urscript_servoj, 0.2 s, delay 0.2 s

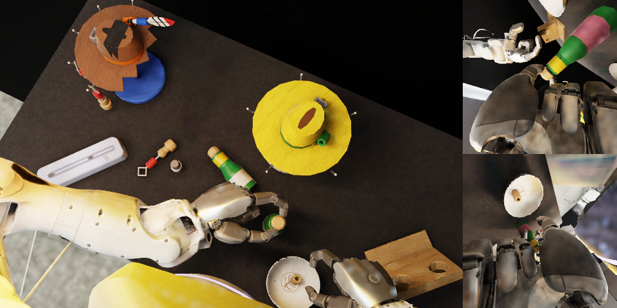R joints 116 -75 -60 129 -86 -5 -9, 262 -134 124, -27 46 -84, -96 -18 21, 37, tips -45 -71 196, -42 -117 199, -22 -78 100, -2 -81 93, 16 -87 81. L joints 52 -50 -9 113 -79 -46 -5, 322 -26 156, 7 -94 -35, 100 8 -1, 24, tips -42 80 189, -42 118 196, -20 79 100, 0 81 94, 18 85 83. Camera 246 37 955, 20 10 -98, 45 -90 0
servoj([2.0196, -1.3173, -1.0539, 2.2529, -1.5041, -0.0793, -0.1560]) # right
rq_move(156) # right
set_thumb([-0.045, -0.071, 0.196]) # right
set_index([-0.042, -0.117, 0.199]) # right
set_middle([-0.022, -0.078, 0.100]) # right
set_ring([-0.002, -0.081, 0.093]) # right
set_little([0.016, -0.087, 0.081]) # right
servoj([0.8994, -0.8801, -0.1561, 1.9799, -1.3824, -0.8071, -0.0851]) # left
rq_move(192) # left
set_thumb([-0.042, 0.080, 0.189]) # left
set_index([-0.042, 0.118, 0.196]) # left
set_middle([-0.020, 0.079, 0.100]) # left
set_ring([0.000, 0.081, 0.094]) # left
set_little([0.018, 0.085, 0.083]) # left

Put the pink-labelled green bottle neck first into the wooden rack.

servoj([2.0121, -1.2106, -0.9187, 2.1143, -0.8186, 0.1077, -0.1965]) # right
rq_move(133) # right
set_thumb([-0.046, -0.069, 0.197]) # right
set_index([-0.043, -0.120, 0.200]) # right
servoj([1.1110, -0.8601, 0.0007, 1.9480, -1.1159, -0.3547, -0.0230]) # left
rq_move(255) # left
